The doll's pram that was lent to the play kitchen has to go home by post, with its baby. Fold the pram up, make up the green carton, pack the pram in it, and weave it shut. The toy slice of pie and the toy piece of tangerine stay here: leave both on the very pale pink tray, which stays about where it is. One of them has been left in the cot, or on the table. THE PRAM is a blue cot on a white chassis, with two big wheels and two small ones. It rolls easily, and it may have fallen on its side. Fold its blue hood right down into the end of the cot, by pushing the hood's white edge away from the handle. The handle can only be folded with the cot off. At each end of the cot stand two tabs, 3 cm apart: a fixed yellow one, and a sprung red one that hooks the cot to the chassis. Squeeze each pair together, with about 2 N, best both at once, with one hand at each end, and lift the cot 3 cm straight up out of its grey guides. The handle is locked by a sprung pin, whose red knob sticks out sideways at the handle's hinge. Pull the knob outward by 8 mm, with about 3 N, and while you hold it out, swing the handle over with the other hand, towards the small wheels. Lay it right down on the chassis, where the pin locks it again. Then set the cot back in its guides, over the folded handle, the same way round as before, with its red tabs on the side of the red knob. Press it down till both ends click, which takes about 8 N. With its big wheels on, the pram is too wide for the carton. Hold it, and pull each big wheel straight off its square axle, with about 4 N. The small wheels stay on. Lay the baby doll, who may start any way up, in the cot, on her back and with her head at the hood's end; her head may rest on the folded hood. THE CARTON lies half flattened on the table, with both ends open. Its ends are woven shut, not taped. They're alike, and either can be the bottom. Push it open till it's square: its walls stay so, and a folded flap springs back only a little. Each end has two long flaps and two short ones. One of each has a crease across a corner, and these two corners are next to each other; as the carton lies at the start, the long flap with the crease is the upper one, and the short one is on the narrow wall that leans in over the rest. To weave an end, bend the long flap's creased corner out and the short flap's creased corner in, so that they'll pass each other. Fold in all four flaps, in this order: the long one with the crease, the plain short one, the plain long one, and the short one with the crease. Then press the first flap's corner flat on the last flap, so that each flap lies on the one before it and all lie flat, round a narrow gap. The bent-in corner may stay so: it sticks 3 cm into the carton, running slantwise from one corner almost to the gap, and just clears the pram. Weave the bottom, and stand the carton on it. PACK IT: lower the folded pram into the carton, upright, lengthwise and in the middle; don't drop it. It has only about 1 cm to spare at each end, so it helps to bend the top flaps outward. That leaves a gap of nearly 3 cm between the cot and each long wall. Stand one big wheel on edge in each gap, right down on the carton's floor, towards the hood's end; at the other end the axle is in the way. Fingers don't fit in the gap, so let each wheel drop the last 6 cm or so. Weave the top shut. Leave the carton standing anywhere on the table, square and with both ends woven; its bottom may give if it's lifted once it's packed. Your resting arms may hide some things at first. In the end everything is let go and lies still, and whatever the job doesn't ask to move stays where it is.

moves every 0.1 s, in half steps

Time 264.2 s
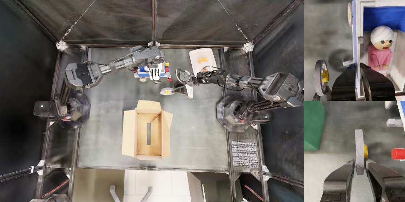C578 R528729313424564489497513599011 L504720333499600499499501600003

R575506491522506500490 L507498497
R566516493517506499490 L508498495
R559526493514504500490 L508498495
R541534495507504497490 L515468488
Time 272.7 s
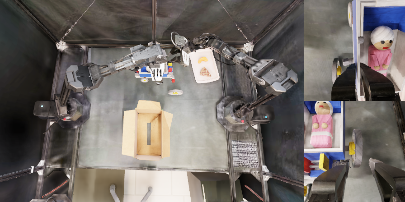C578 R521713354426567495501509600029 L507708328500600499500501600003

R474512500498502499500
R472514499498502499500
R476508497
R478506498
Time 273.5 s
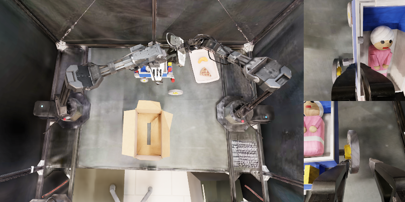C578 R517717355427568497505510599029 L506708328500600499500501600003

R480498487
R482498484499494502500
R482498484
R482498484502494501470
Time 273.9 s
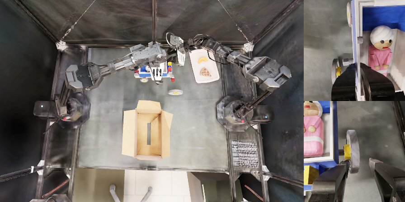C578 R516717355427568496504510599023 L506708329500600499500501600003

R483498482499494502470
R486496489501496503484 L503502492
R488498490502496501487 L503500492
R488496492502498501487 L503498492
R488498490500498500487 L502498494
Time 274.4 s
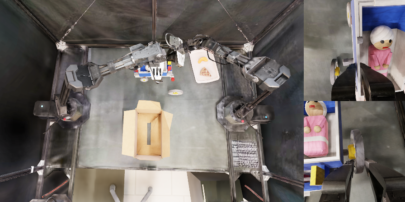C578 R516718355427568496504511599013 L506708329500600499499501600003

R488494490 L502498494
R489496491 L502498494
R492500490 L502498494
R492502490 L503500492
R492502490 L500500496
R492504490 L500500496
R492502490 L500502496
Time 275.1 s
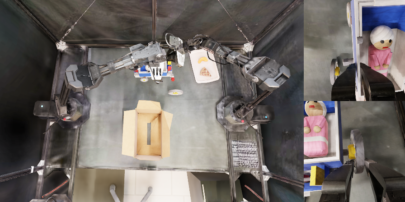C578 R516718355427568496504511599013 L506708329500600500499500600003

R492502490 L502500494
R492500490 L500500496
R492500490 L502498494
R492502490 L502500494
R492500490 L502500494
R492502490 L502498494
R494500491 L502498494
R492502490 L502498494
R492502490 L502498494
R492502490 L502498494
R492502490 L500498496
R492502490 L502498494
R494502491 L502500494
R494502491 L502498494
R494500491 L502498494
R494500491 L502500494
R494502491 L502498497
R494500491 L500500496
R494502491 L502498494
R494502491 L502498494
R494502491 L502498497
R495500492 L503498495
R496500502503502499490 L498502485499500502497
R497500512507506500490 L493504474
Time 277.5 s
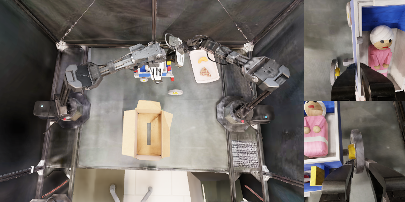C578 R515718355427568496504509599013 L506708329500600500499500600003

R498500515510506499490 L492504471
R505500522510506499490 L497504467
R509500527510506499490 L501502465
R512498534510506499490 L504502460
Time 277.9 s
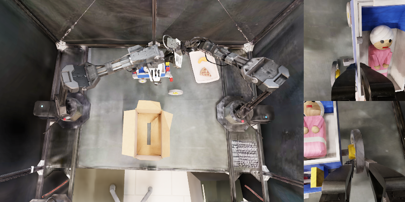C578 R513718355427568500504505600013 L504708328499600500497500600003

R513500535510506499490 L505500456
R515498536507506500490 L506500457499506502497
R514494530512504500490 L499506476
R516494527514504500490 L493510496
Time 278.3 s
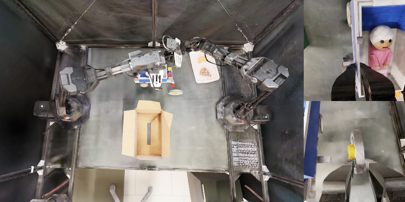C578 R513719357427569503504499600013 L506707321501600500502500600003

R515494521517506499490 L491512506500496504497
R514492519519506500490 L491512506500496504497
R511486512519504500490 L492512505500496504497
R509482508521502501490 L492510505498496506497
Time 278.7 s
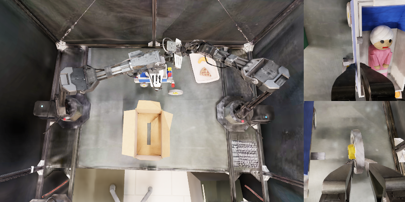C578 R514720358428569510504489599013 L506707321501600500502500600003

R511482509513502501490 L491510506498496506497
R510484511508504503490 L493510507
R510484514503504502490 L495510508
R510484514 L496510507
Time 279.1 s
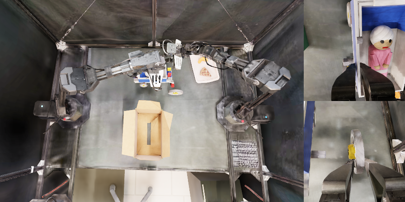C578 R514720358428569512504486599013 L506707321501600500501500600003

R511484512 L496510507
R511484512 L496510507
R510480514 L497510508
R511482512 L498508506
R510484514 L498508506
R510484514 L500508507
R510484514 L500508507
R510482514 L498510506
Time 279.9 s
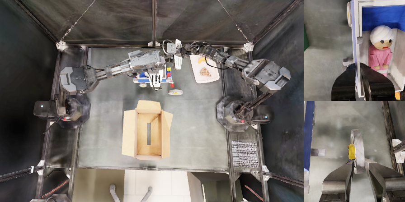C578 R514720358428569513504486599013 L505707321500600500501500600003

R510482514 L498510506
R510486511 L500510507
R507490512 L499510509
R506496509 L500510507
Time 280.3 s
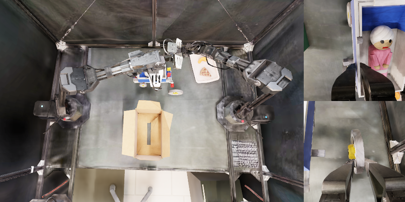C578 R514718358428568513504485599013 L505707321500600500501500600003

R506498506 L500510507
R507498507 L498510506
R505496508 L498510506
R505496508 L498510506
R504498505 L500510507
R506498506 L498510506
R506496506 L500510507
R506500506 L500510507
R506500506 L500510504
R506500506 L500510507
R506500506 L498510506
R519472507 L500512507
R530444505 L498510506
R537432505 L500510504
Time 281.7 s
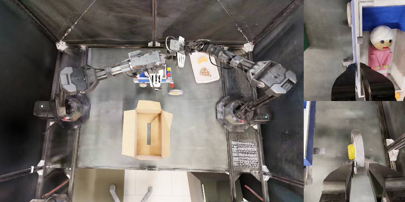C578 R517713358428568514505486599013 L505707321500600500501500600003

R539414501503502502490 L487476506501510498497
R543402499 L475444505504524498497
R528428501 L470418502504528493497
R511464505 L472412499505526492497
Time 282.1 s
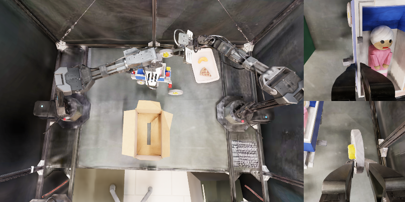C578 R524700358428568515506485599013 L502698320502600501514499599003

R501492506 L478412500505524489497
R498494506 L478416498505526492497
R498496503 L475416498505526492497
R498498503 L476426497504524493497
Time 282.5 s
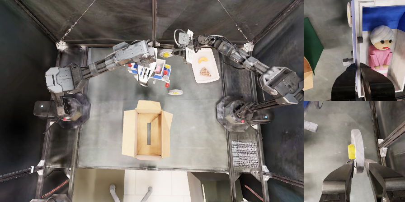C578 R524700358428568515505485599013 L498684319508600503530495595003

R498496503 L474426488504526493497
R498496506 L473426483504530493497
R498496503 L480442483504528493497
R500496504 L483462460502532497497
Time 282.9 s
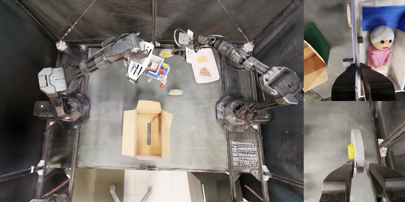C578 R524700358428568515505485599013 L493672317512599503545491589003

R500496504 L486480436502538501497
R487480482500492500490 L490494427501538503497
R475462461501484498490 L493504429500534504497
R466452442500478496490 L495512437501530506497
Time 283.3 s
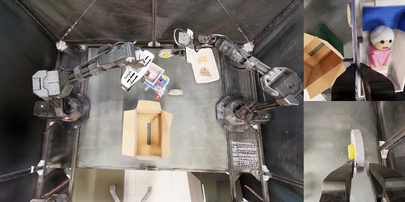C578 R523696355428568511501485599013 L491669306514599501562491578003

R466460445502478497490 L497512456501522506497
R473460442502478497490 L497512453502524504497
R480460438502478494490 L496514450502526504497
R480452428503476492490 L497512441502528504497
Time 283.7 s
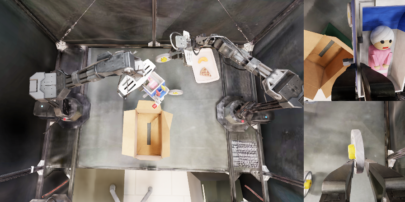C578 R519689345429571503489484598013 L490669297513599500572490568003

R483466444502482494490 L497512456501522503497
R484472440504480493490 L497512456502522504497
R488474433504476490490 L496512450502526504497
R486470418505472489490 L497512441502530504497
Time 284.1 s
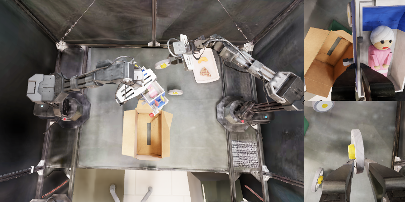C578 R518684335433574496476484596013 L490669289513599499581490557003

R488480438504478493490 L497512453502522504497
R489488436504478493490 L498512451502522504497
R491492428504474490490 L496514447502526504497
R490490415505470489490 L496512440502530504497
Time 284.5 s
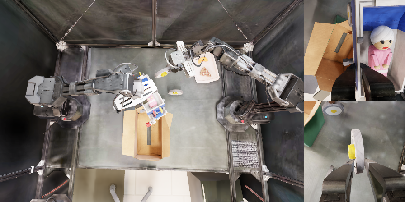C578 R517681324439578489462483591013 L489669280513599498588489545003

R493494410506470487490 L498510432502532504497
R500496410508468488490 L500512429502534504497
R502496418506472490490 L503508436502532501497
R507498419508470488490 L504514434503532502497
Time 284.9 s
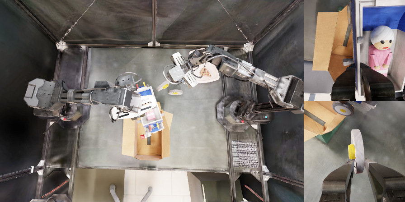C578 R518680310447583483446483582013 L487668269513599496595488528003

R511498417509468487490 L505516429502534504497
R511498424509472489490 L505520437504530505497
R516496423510470488490 L503526436503530507497
R522496424510468488490 L503532433505532508497
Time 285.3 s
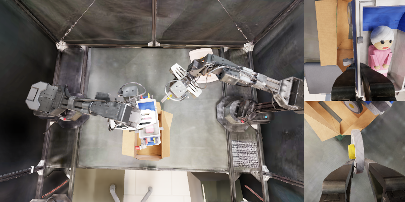C578 R521679297457588479431483570012 L486668258512599495599489510003

R521496430509472489490 L505534439505528508497
R524496432512472489490 L504554460506518513497
R531498430513468487490 L504576479507510519497
R528496437510472488490 L503578492507506519497
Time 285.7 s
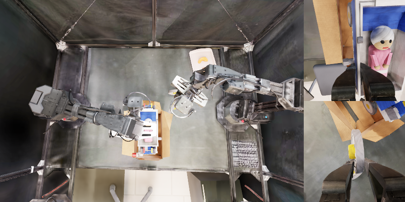C578 R527678286467592479419484556012 L486674252506600496600494500003

R533496438512472489490 L502584497507504519497
R538494437515470488490 L501588498508502521497
R534496443512474489490 L501576498507502519497
R538494444514472490490 L503556499506502513497
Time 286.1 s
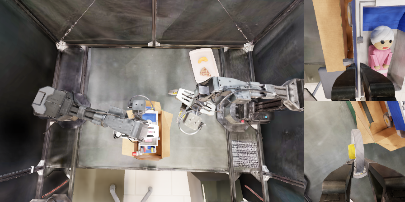C578 R533676276476595482410486542012 L485683252499600499600501499003

R545492448518470487490 L504538498504502509497
R536494454514474490490 L503532499505502508497
R541514458516474489490 L503528499503502507497
R548532462521472490490 L501526498503502507497
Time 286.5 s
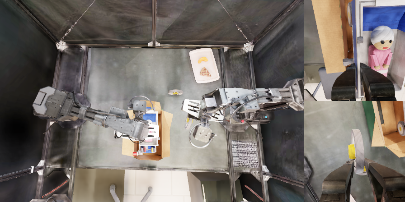C578 R541675270483598488404487526012 L486684252499600499600501499003

R545538463518474490490 L501526498503502507497
R539546473515478491490 L501526498503502507497
R531552482515484491490 L503526499503502507497
R525552487513486491490 L502524497503502507497
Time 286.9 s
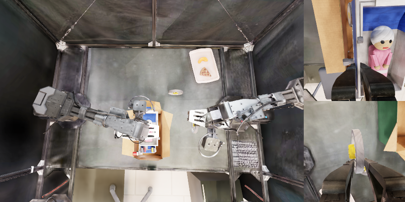C578 R548681266487599495402488514012 L486684252498600499600502499003

R521546485510488492490 L503524499503502507497
R518540490509490494490 L503524499503502507497
R515534491508490495490 L503526499503502507497
R513532491508492495490 L504524498503502507497
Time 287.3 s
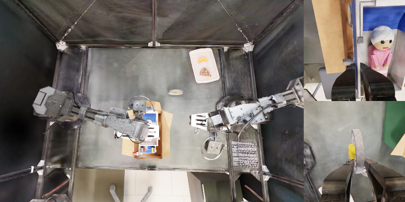C578 R551685265489599498401489509012 L486684252498600499600502499003

R511528490508492495490 L503524499503502507497
R511528490506492494490 L504524498503502507497
R507522493503494495490 L504524498501502506497
R503518495 L503522499
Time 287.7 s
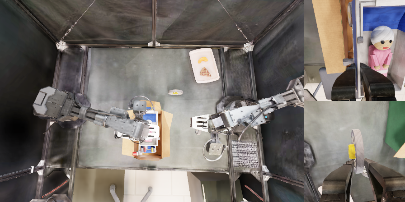C578 R552687264489599500401489506012 L486684252498600499600502499003

R502510497501498498490 L506518499502502504497
R504506498 L506512499502502501497
R505506496 L507512500
R504510498 L506512502
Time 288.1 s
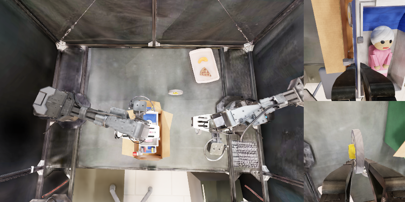C578 R552687264488599500401488506012 L486684252498600499600502499003

R502510497 L504514500
R500512496 L504514500
R500512496 L504514500
R500514496 L503512502
R500512496 L503514502
R500512496 L502512501
R500514496 L503512502
R500512496 L503514499
R500512496 L503512502
R500512496 L503512502
R500512496 L504514500
R500512496 L503514499
R500512496 L503514499
R499510497 L502512501
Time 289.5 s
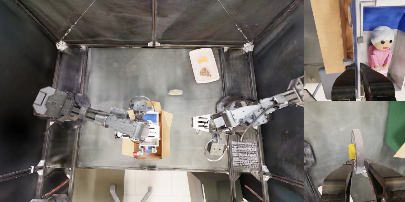C578 R552687264489599500401489506012 L486684252499600499600501499003

R499510497 L502512501
R501510498 L503512502
R501510498 L503512502
R499510497 L502512501
R500510500 L503512499
R501510498 L503512499
R499510497 L503512499
R501508498 L503514502
R500508500 L503514502
R498508499 L500524493505502496497
R500510500 L497536486505504489497
R499508497 L495540482504504486497
R498508499 L494534487503504488497
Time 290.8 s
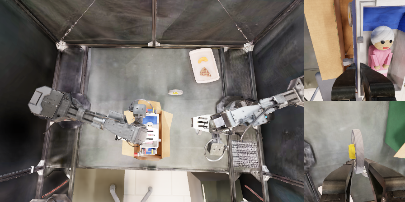C578 R552687264489599500401489506012 L486690250504600501600496496003

R501510498 L496536495503500492497
R500510500 L497534501
R500510500 L497526501
R499510497 L494522501
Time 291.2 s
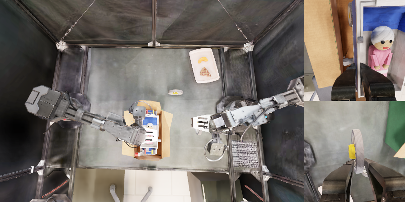C578 R552687264489599500401489506012 L486696250506600502600494496003

R498508499 L494518501
R499506497 L494518501
R501506498 L496516500
R499506497 L497512501
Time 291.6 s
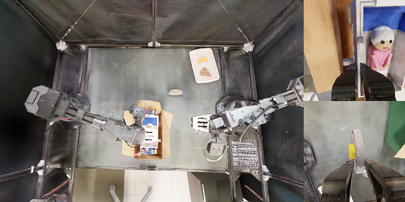C578 R552687264489599500401489506012 L486699250507600502600493496003

R498506499 L496508500
R500506500 L494504501
R501506498 L494500501
R501506498 L496498500
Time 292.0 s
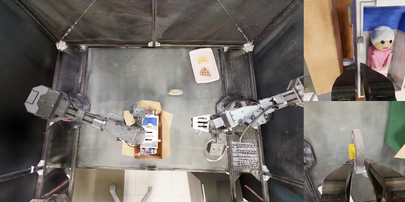C578 R552687264489599500401489506012 L486700250506600502600494496003

R501506498 L500496500
R501506498 L503494502
R498506499 L503496499
R500506500 L504494500
L504496500
L503496499
L503496499
L504496500
L504496500
L504498500
L504496500
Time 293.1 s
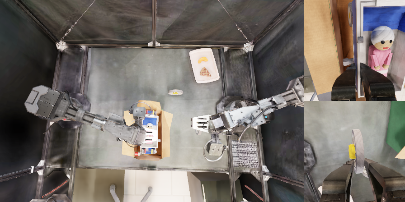C578 R552688264490600500401490505012 L486700250507600502600494496003

L503496499
L504496500
L503496499
L503498502
L504496500
L504496500
L504496500
hold
hold
L503498499
hold
hold
L504498500
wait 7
L496506502499500497497
L492508505
